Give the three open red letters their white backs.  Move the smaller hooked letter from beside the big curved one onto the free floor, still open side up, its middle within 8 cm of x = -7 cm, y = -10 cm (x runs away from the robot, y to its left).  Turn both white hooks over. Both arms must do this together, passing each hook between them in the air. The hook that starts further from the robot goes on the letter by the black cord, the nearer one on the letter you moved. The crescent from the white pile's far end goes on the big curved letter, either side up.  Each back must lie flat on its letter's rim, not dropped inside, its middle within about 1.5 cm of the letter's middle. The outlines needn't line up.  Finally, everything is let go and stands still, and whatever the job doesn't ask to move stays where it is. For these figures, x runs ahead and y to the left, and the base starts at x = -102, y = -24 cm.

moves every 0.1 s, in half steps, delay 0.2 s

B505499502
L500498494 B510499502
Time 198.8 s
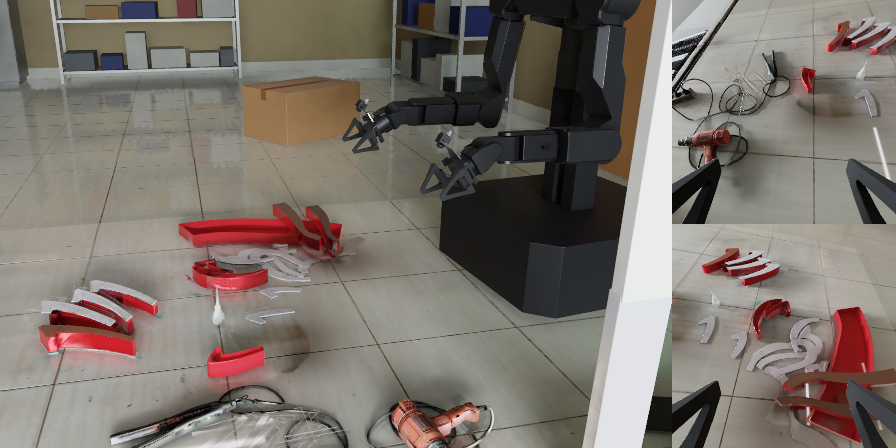C520 R509624760417553482471486595099e618599802 L556623630424553463466515593099e669599663

L500498494 B515498503
L501498496 B519498503
L499498496 B520497503
L499498496 B520497503
B520497503
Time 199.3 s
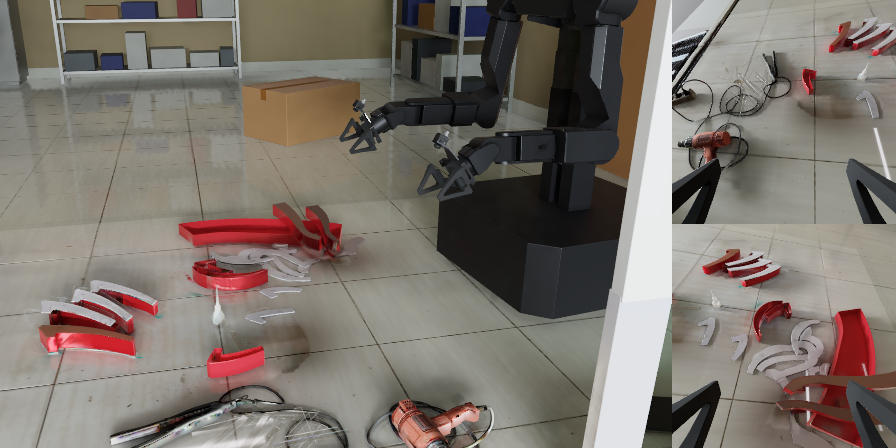C520 R505624757417553482470486594100e614599801 L553623628424553463466515593099e666599662

B520497503
B520497503
B521497503
B521497503
B521497503
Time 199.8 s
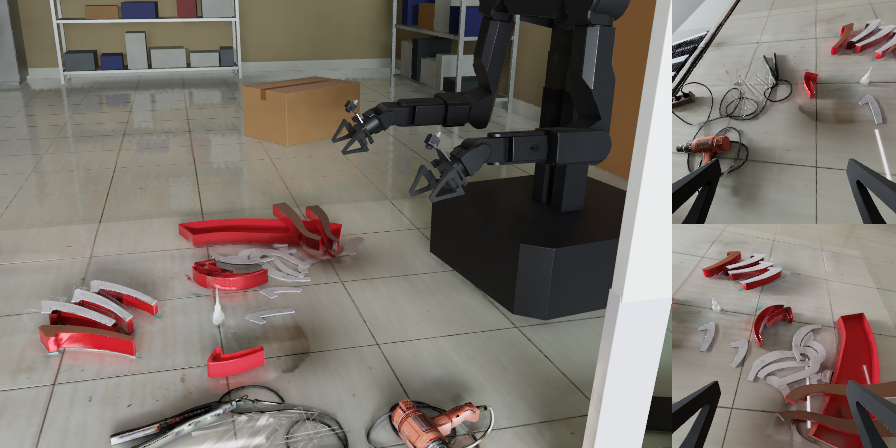C520 R499624755417553481470486594100e609599799 L548623626424553463465515592099e661599661

B521497503
B520497503
B520497503
B520497503
B520497503
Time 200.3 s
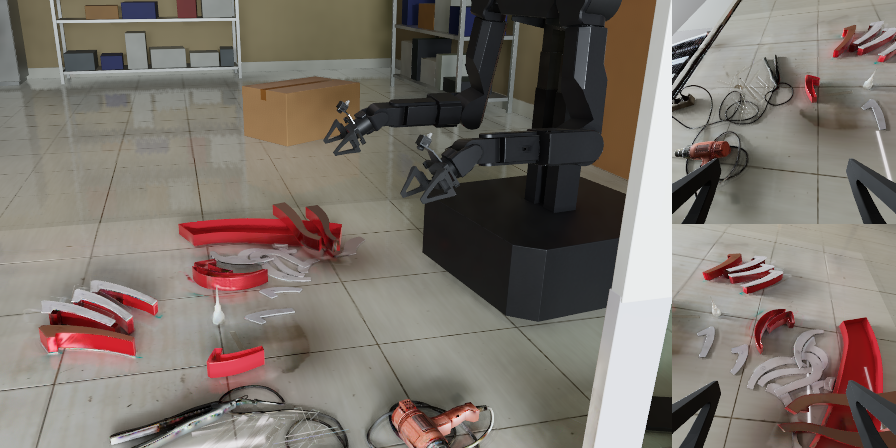C520 R493624752418553481469486594099e602599797 L543623623424553462464515592099e655599659

B520497503
B520497503
B520497503
B521497503
B521497503
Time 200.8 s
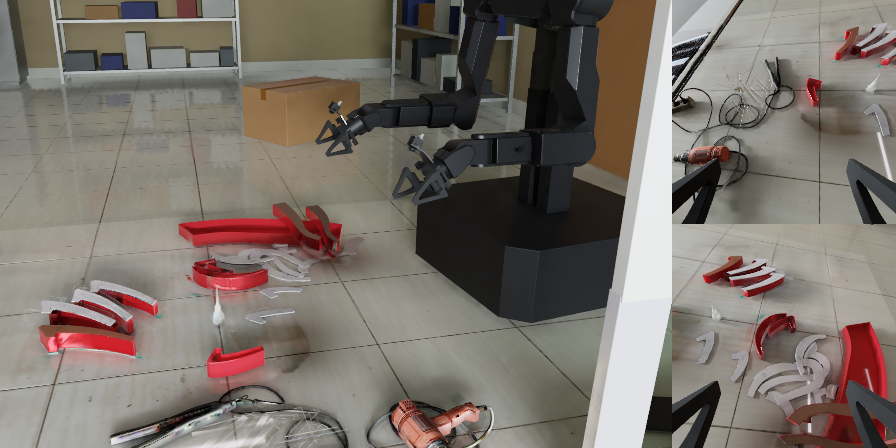C520 R487624749418553480468486594099e596599795 L538623621425553461464515592099e650599657

B521497503
B520497503
B520497503
B520497503
B520497503
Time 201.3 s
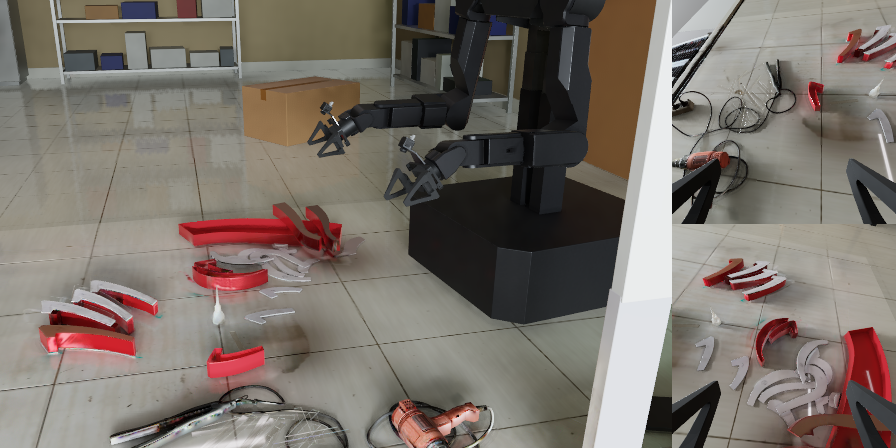C520 R481624746418553480467486593099e589599793 L533623618425553461463515592099e644599656

B520497503
B521497503
B521497503
B521497503
B520497503
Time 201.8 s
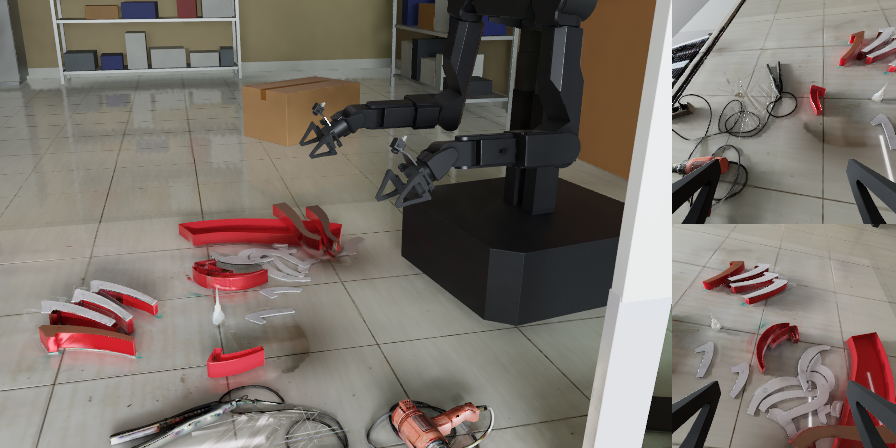C520 R475624743418553479467486593099e583599790 L528623615425553460462515591099e639599654

B520497504
B520497503
B520497503
B520497503
B520497503
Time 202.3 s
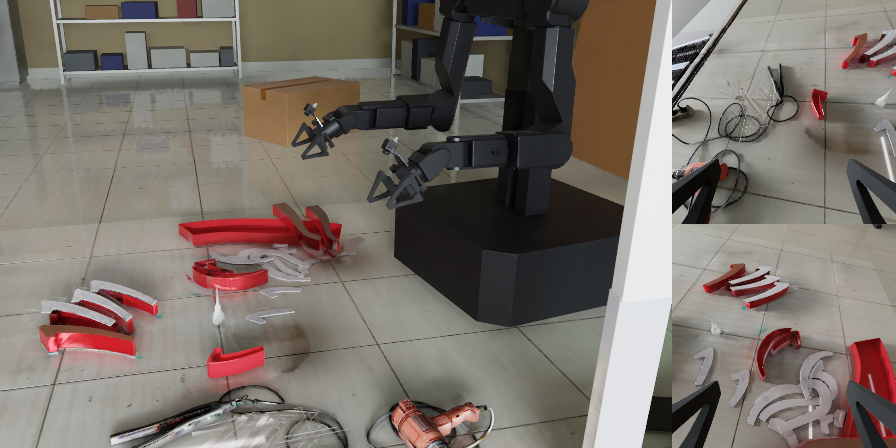C520 R469624740418553478466486593099e577599788 L523623613426553460462515591099e634599652

B520497503
B521497503
B521497503
B521497503
B520497503
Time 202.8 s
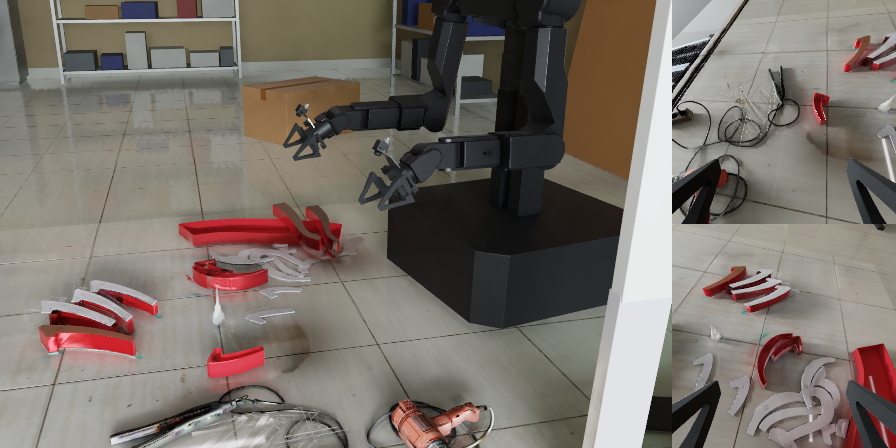C520 R463624737418553478465486593099e570599786 L518623610426553459461515591099e628599650

B520497503
B520497503
B520497503
B520497503
B520497503
